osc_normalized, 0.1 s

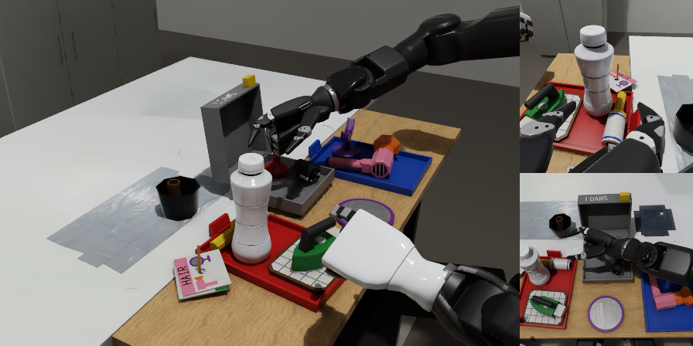R 494 135 149, -12 93 -36, 99 12 -1, 63, tips 22 52 204, 18 135 202, 3 68 134, -20 76 137, -43 84 138. L 274 278 138, 57 -75 -34, 76 33 56, 58, tips 4 76 186, 9 154 181, 20 97 133, 42 104 129, 65 111 125. Camera 57 906 578, 45 -76 -48, -86 -51 1

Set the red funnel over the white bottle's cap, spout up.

[0.028, -0.060, -0.010, -0.015, 0.001, -0.012, -0.20, 0.000, 0.000, 0.000, 0.000, 0.000, 0.000, 0.000, 0.000, 0.000, 0.000, 0.000, 0.000, 0.000, 0.000, 0.000, 0.000, 0.000, 0.000, 0.000, 0.000, 0.000, -0.40, 0.000, 0.000, 0.000, 0.000, 0.000, 0.000, 0.000, 0.000, 0.000, 0.000, 0.000, 0.000, 0.000, 0.000, 0.000]
